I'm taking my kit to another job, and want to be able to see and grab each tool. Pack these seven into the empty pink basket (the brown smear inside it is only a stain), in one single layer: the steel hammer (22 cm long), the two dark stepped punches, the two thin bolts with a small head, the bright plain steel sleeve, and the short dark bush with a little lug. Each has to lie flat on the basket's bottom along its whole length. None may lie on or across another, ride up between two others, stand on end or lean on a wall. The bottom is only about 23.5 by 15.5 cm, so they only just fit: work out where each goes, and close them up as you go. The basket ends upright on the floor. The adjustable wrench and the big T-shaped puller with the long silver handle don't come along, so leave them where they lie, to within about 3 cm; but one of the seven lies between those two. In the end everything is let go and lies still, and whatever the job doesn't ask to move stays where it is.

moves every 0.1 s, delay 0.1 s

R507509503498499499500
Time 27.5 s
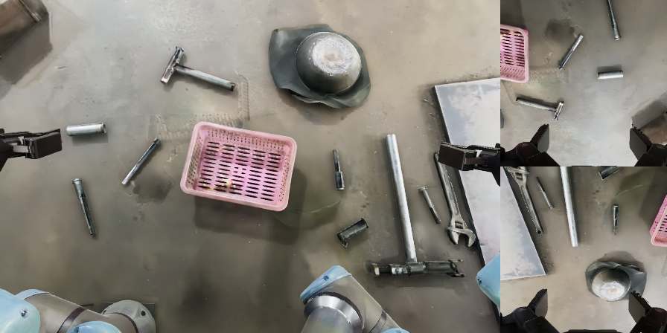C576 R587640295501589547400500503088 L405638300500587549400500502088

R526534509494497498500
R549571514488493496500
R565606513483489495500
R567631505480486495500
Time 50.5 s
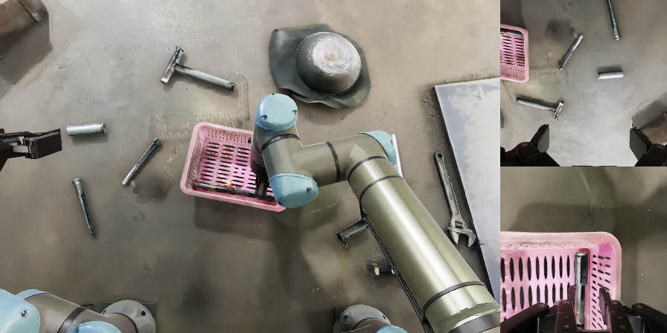C576 R505716291496598480481480404042 L405638300500587549400500502088

R506486498504500499512
hold
hold
hold
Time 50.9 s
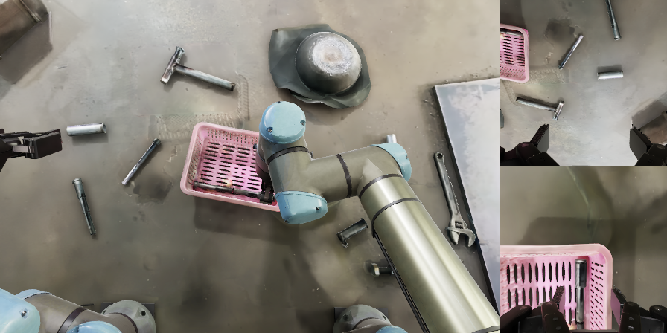C576 R507713291497599484481483403054 L405638300500587549400500502088

hold
R502500500
R508500500501498501500
R516500499502496502500
R525500498502494502500
R531500497502492502500
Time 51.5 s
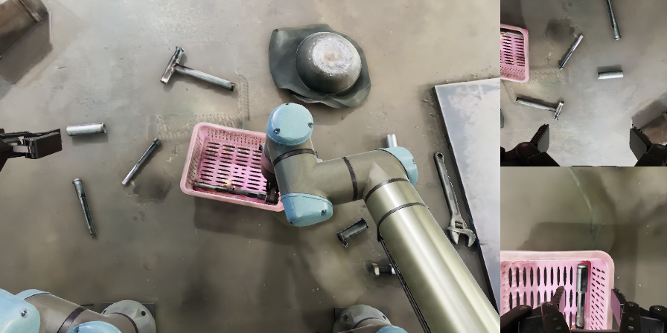C576 R512713291496599485485485402054 L405638300500587549400500502088

R537501496503490502500
R542502494504489502500
R546503491504488502500
R547504488504486502500
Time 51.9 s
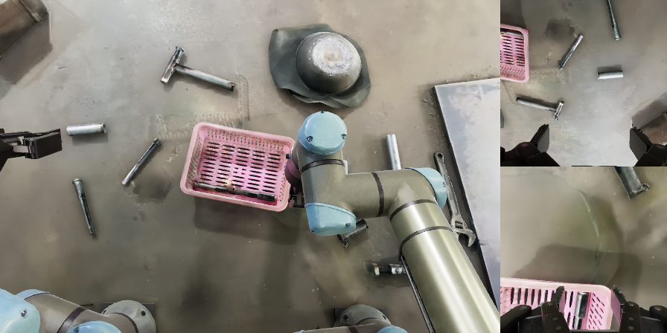C576 R528713288495599489501489401054 L405638300500587549400500502088

R547506485504485501500
R546508483505485501500
R545509480505485500500
R542510479504485500500
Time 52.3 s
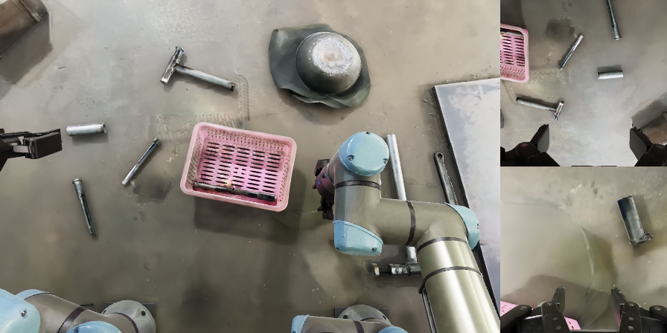C576 R543716283496600493518494402054 L405638300500587549400500502088

R538511478504485499500
R534512478503486499500
R531513478503487499500
R527513479503488499500
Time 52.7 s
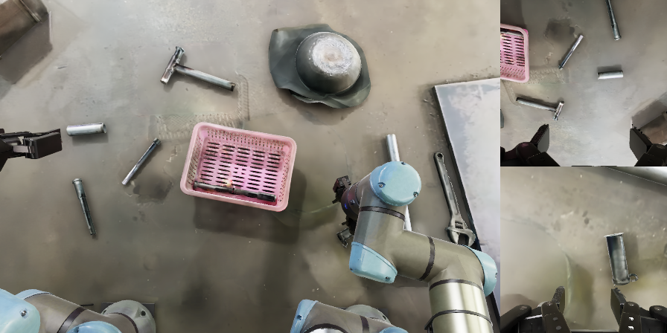C576 R556720275498600497535498406054 L405638300500587549400500502088

R523512481503489499500
R518511483502490498500
R514509486501492498500
R510508489501494499500
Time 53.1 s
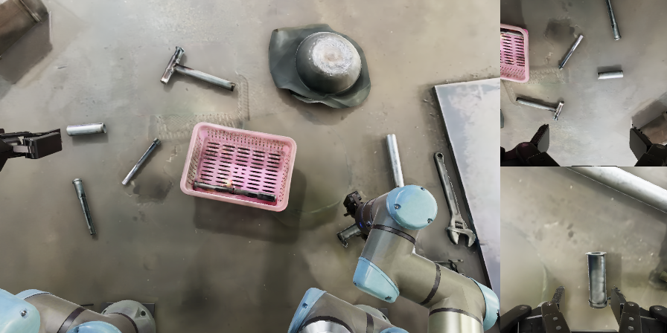C576 R564724268500600500548500412054 L405638300500587549400500502088

R506505494501497500500
R503502497
R500500500
hold
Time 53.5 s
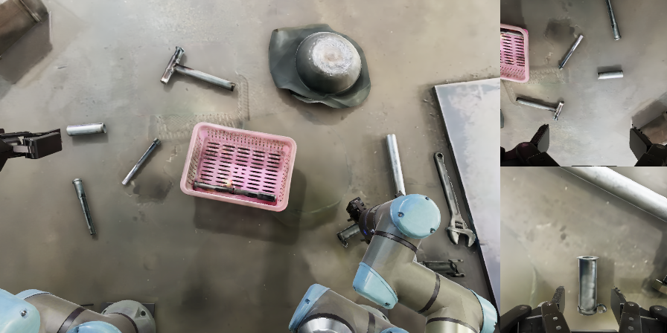C576 R565725267500600500549500413054 L405638300500587549400500502088

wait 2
L502506504499501501500
L508522515496505503500
L517546530491510505500
L524572542486515507500
